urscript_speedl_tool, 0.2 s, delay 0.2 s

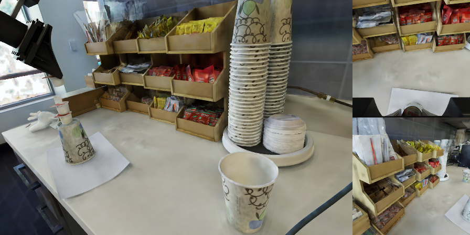R -316 68 510, 53 63 57, 70 6 -72, 33. Camera 320, -4 39 92, 100 10 0

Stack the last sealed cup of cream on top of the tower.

speedl(in_tool([-0.012, -0.001, 0.022, -0.01, -0.07, -0.02]), a=5)
rq_move(148)
